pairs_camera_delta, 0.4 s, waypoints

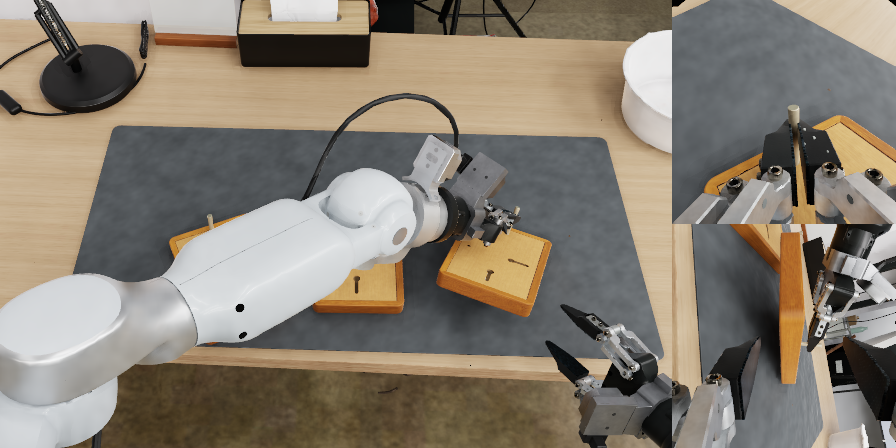R 262 123 853, -51 -53 68, 16 -84 -53, 56. L 245 -8 1003, 71 2 71, 60 51 -62, 6. Camera 841, 0 -61 -79

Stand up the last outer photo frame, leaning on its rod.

R: position x=-17 y=-17 z=+35 rotation rx=-0.5 ry=-0.8 rz=-0.3 grip=-14 | L: position x=+0 y=+2 z=+1 rotation rx=-0.1 ry=-0.1 rz=+0.1 grip=-6
